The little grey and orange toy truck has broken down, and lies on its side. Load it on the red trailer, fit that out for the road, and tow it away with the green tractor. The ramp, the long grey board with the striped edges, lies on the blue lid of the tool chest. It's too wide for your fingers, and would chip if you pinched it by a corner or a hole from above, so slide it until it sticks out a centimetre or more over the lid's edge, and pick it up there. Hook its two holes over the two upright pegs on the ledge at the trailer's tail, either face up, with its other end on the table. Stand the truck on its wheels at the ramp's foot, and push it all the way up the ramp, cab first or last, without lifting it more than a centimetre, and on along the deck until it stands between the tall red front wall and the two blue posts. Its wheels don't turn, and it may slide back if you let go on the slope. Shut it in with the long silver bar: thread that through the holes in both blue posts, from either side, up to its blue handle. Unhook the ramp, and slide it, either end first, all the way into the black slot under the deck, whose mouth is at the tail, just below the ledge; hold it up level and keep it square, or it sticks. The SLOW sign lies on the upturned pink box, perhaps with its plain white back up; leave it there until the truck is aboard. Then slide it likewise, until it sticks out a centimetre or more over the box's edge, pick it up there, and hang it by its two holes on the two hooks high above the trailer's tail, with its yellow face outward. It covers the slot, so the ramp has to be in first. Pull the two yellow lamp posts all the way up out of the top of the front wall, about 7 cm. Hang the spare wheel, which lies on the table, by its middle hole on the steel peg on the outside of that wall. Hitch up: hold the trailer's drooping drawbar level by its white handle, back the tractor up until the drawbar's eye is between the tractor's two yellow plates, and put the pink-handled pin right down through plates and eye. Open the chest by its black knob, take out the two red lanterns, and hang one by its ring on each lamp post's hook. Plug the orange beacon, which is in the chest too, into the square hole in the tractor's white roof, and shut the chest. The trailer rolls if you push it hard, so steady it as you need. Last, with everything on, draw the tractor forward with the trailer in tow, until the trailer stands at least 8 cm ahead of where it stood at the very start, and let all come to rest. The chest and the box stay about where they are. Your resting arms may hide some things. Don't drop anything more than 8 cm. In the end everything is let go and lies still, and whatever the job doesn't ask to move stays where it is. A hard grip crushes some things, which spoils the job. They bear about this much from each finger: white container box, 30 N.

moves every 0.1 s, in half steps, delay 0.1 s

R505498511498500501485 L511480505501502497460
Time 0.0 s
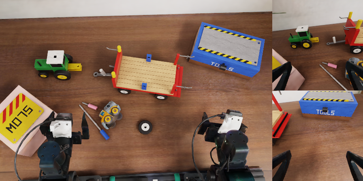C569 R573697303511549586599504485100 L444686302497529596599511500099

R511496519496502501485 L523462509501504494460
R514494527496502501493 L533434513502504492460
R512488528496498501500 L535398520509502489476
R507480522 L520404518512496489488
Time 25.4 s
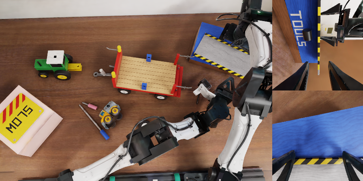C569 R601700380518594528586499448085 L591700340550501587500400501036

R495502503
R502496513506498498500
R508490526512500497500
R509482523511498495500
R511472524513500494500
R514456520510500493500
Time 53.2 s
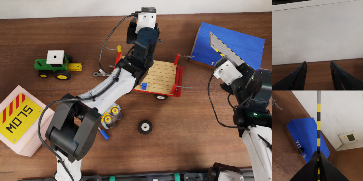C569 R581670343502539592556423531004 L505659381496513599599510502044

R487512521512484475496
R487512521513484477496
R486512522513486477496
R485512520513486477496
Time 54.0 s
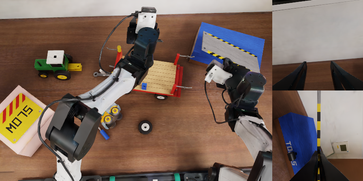C569 R581680352499527596531409526004 L505659381496513599599510502044

R483512521513484477496
R484512523513486477496
R486510522511486478496
R485508517511488480496
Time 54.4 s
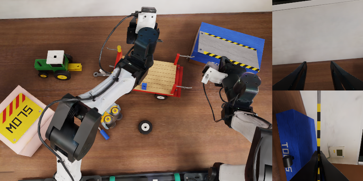C569 R580685356497523597519405523004 L505659381496513599599510502044

R484498516512488482496
R485492510511490488496
R487490509509490489496
R488488511510490490496
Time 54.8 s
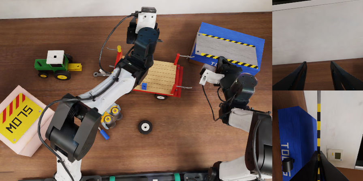C569 R580688358495521598511403521004 L505659381496513599599510502044

R487488513510490490496
R486488515510490490496
R487480513512492492496
R489472512511494495496
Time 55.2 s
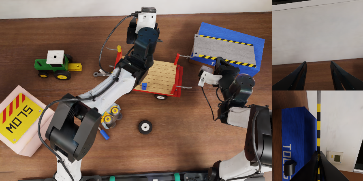C569 R579691359493521598506402521004 L505659381496513599599510502044

R490466510511494495496
R490464510511494498496
R490464510511494498496
R490464510512496499496
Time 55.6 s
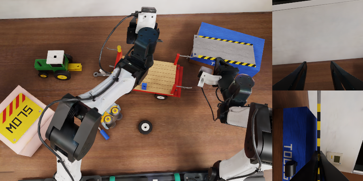C569 R579692359493521598505402521004 L505659381496513599599510502044

R492464510511496498496
R497468509509498499496
R499474506507498500496
R499480503
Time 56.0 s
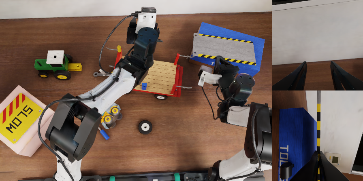C569 R579690360492518598504402518004 L505659381496513599599510502044

R499484503
R501488502
R501492502
hold
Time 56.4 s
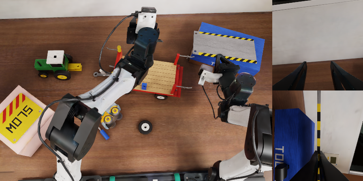C569 R578688360491516598504401517004 L505659381496513599599510502044

hold
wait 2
R502508499503502501496
R501518497
R501536497503502501496
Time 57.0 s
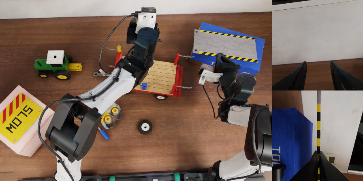C569 R579684361491510599503401510004 L505659381496513599599510502044

R498566494496502501496
R498580489491502501496
R497580485489502502496
R496576483488502503496
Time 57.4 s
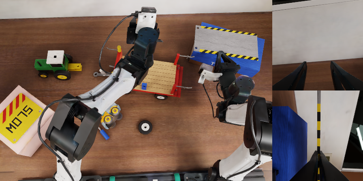C569 R579686362492503600502400504004 L505659381496513599599510502044

R494574485487502502496
R494570485487502502496
R496566483485502503496
R495566482485502503496
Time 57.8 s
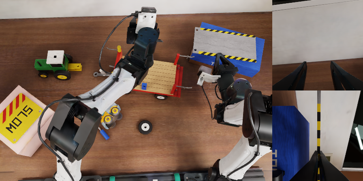C569 R579690362492503600501400503004 L505659381496513599599510502044

R495564482485500503496
R494562485485500503496
R494558485485502503496
R496550483487502502496
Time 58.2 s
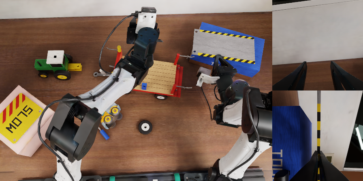C569 R579692362492503600501400503004 L505659381496513599599510502044

R496548483487502502496
R494550485485500503538
R494550485485502503538
R495542486487502502523
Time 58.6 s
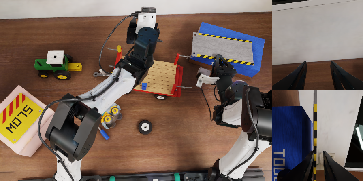C569 R579693361492504600502400504029 L505659381496513599599510502044

R496526491491500501500
R498512497
R499510498
R499508498
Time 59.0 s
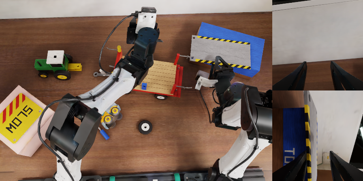C569 R578696360492508599502400508041 L505659381496513599599510502044

R499508498
hold
hold
hold
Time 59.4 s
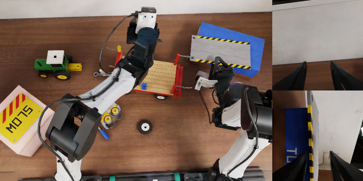C569 R578697360492509599503400509041 L505659381496513599599510502044

R500500486
R501498473497500499500
R504494466497500499500
R509478467
R509460474506500498500
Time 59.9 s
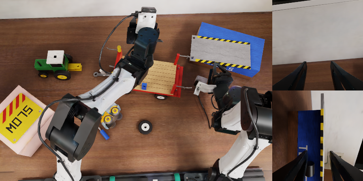C569 R577701355492515599504401515041 L505659381496513599599510502044

R509454482506500498500
R511442488508500497500
R509436489511500498500
R509426489512500497500
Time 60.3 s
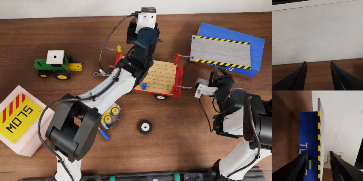C569 R577698351491516598504401517041 L505659381496513599599510502044

R510424486511502498500
R512422489508506502540
R514424493508510504540
R521432498505518514522
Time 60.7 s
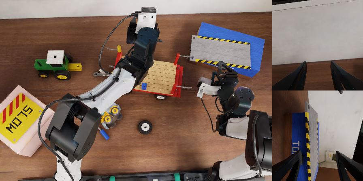C569 R577691349491517598505402518071 L505659381496513599599510502044

R525436505505524521505
R527436515505532528500
R526432524507534532500
R527428525508538533500
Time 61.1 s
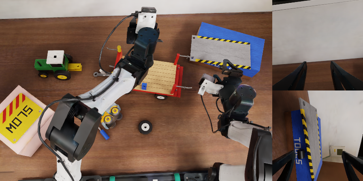C569 R579689348501526597519405525084 L505659381496513599599510502044

R531428525508540533500
R530428523508540533500
R531426525508538533500
R530424523511538534500
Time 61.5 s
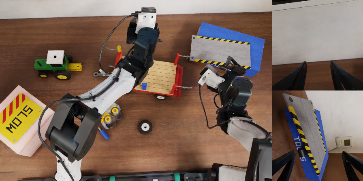C569 R581688350512533594535410527084 L505659381496513599599510502044

R527422522513538533500
R525424522511536531500
R525424522511536531500
R525424522513536530500
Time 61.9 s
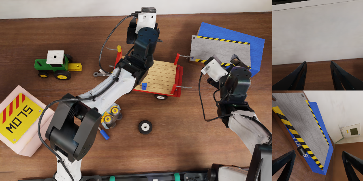C569 R584686352523543587554420526084 L505659381496513599599510502044

R523422523514536531500
R522424521513534530500
R520426523513534530500
R519432524511534531500
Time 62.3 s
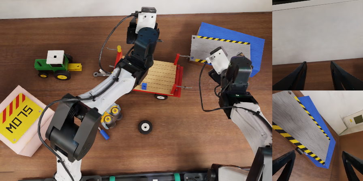C569 R587683353530550581568429519084 L505659381496513599599510502044

R519438524510534529500
R519444524509534530500
R517448522509532530500
R517446525510532529500
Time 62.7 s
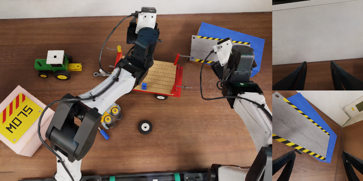C569 R588680354535559573579440510084 L505659381496513599599510502044

R517446525509532528500
R517448525508534529500
R519448524508534529500
R520448525510534529500 L524498489502502513500
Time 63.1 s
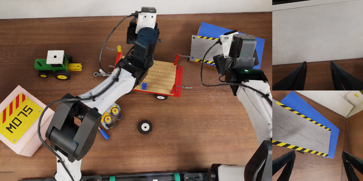C569 R589678355536568564588452501084 L505659381496513599599510502044

R521448524509534528500 L549496479504504527500
R521450524509534528500 L569496470505506540500
R521452524509532528500 L584492464508506548500
R520456523512526521500 L561484475509502538500
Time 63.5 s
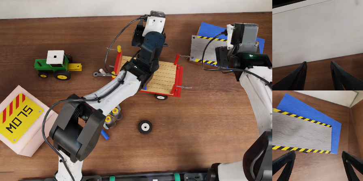C569 R590675356536575556592463491084 L514661377499513599597525497044

R520458523510526522500 L555474477510500539500
R518460519507526524500 L557460478514500541500
R519462521509522520500 L551456482514500531500
R519460521509524520500 L561460475513502537500
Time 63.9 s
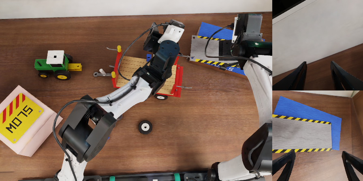C569 R591674358534579550594472481084 L524662373501511599589544494044

R518462519506524523500 L565464475514502541500
R517462522508522519500 L554464480513500533500
R517464522509522520500 L561468475512502535500
R517464518507524522500 L564470473513502540500
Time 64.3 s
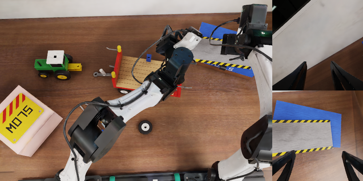C569 R592672358531584544594479473084 L533662369503508600579561493044

R517466518510520518500 L551470479511502531500
R516466520510520518500 L560484474511502534500
R517468518506520520500 L562490474513502537500
R515468519507520517500 L556492479510502532500
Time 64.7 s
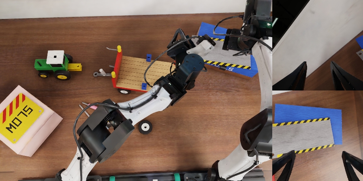C569 R593671359528588539593487465084 L542663365505504600567574493044

R517470518508520516500 L560504474509502535500
R514470517507518517500 L562508474511502534500
R516470516507518514500 L558508475513502533500
R517472518507518514500 L561516473510502536500
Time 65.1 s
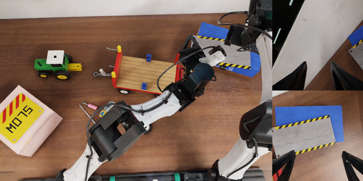C569 R594670360524591535590492458084 L552669361509503600551586493044

R516472516506518515500 L566516472510502536500
R517472515506518515500 L561508475510502532500
R517476515510514510500 L563512472511502534500
R513478513512510507500 L565514470511504534500
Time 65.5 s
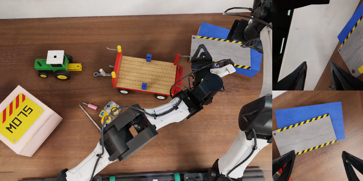C569 R595669361520593531588497452084 L561676357512502599533594494044

R511478509509506503500 L560512474510502532500
R511478509508504502500 L563516472511504534500
R511478509508504502500 L565516470511504534500
R511484505507504500500 L560512474511502531500
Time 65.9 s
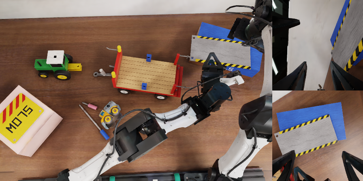C569 R595667362520592533587500450084 L571683353515502599514599496044

R507492503 L547526477510502525500
R504494502 L535532484508500519500
R501494502 L525534488506498513500
R501494502 L519528492506498505500
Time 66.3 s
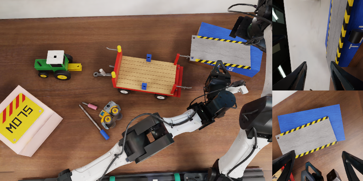C569 R596667362520592534586500449084 L577693351517502598499600498044

R501494502 L513514494
R501494502 L510504493504498495500
R501496502 L510498493505498494500
L510494493504498492500
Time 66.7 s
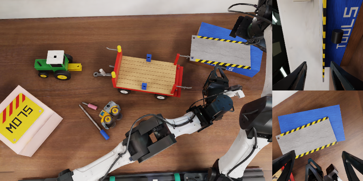C569 R596666362520592534586500449084 L577699350517502598497600498044

L510494493504498492500
L510494493503498493500
L510494493504500492500
L511494495504500492500
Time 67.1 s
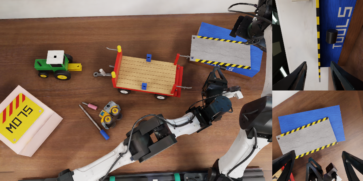C569 R596666362520592534586500449084 L577701350517502599497600498044

L511490495504500492500
L511488495503500493500
L511480495504500492500
L513476494504500492500
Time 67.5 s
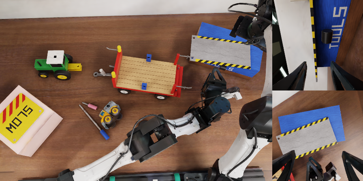C569 R596666362520592534586500449084 L577703350517502599496600498044

L513476494504500492500
L511476495504500492500
L508482494503500493500
L504490495
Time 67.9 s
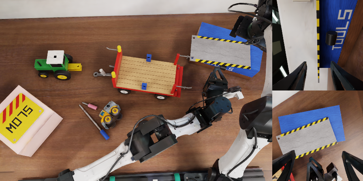C569 R596666362520592534586500449084 L578701350517500598499600500044

L501496497
hold
hold
hold
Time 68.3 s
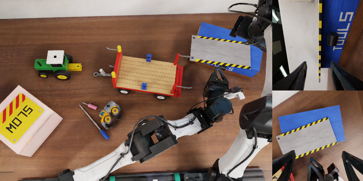C569 R596666362520592534586500449084 L579700350517500599500600500044

hold
L496500515
L490504528
L484506540
L478514546
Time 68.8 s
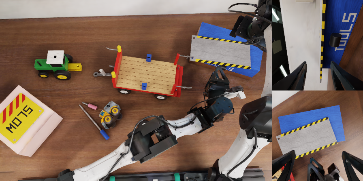C569 R596666362520592534586500449084 L579699350517499599501600501044

L471516554
L471512554
L482510537
L485510532
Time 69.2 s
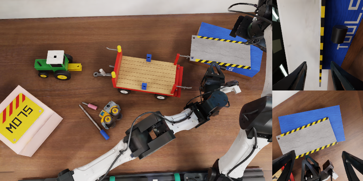C569 R596666362520592534586500449084 L575700356515499599501600501044

L488508528
L484510530
L485508527
L485510527
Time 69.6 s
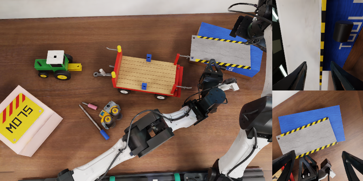C569 R596666362520592534586500449084 L574700359516499599501600501044

L486510526
L485508527
L483510528
L485510527
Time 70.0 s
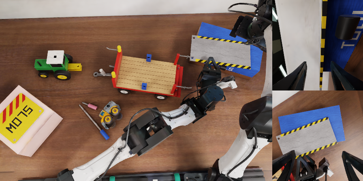C569 R596666362520592534586500449084 L573700361516499599501600501044

L487508521
L490510517
L493510515
L492510513
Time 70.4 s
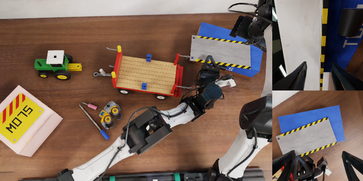C569 R596666362520592534586500449084 L572700362516499599501600501044

L492510513500502500460
L492510513498500501460
L492510513498500501480
L494508509
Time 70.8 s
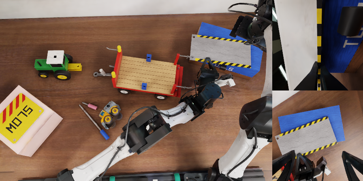C569 R596666362520592534586500449084 L571701363517499599500600500005

L498500504
hold
hold
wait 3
R484502491503500501514 L498480501
